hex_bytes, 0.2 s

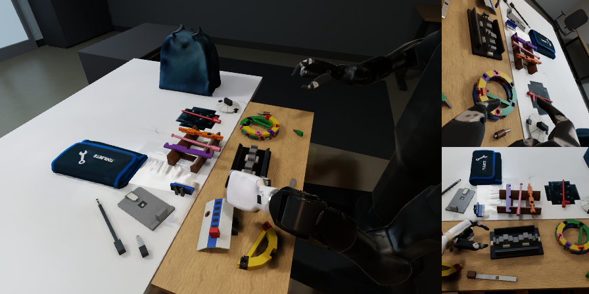R 269 388 828, -79 45 -42, -60 -69 41, 45, tips 9 86 177, 9 150 190, -6 89 119, -24 94 123, -44 99 121. L 76 495 482, 24 59 77, -95 -3 32, 57, tips -14 91 177, -13 168 180, 3 103 116, 23 104 115, 41 111 118. Camera 570, 0 63 77, 100 0 0

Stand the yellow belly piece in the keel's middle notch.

80080080080080080064E8008008008008008008008008008008008008008008008C07C072F82F8848314B9800800800800800800800800800800800800800800800
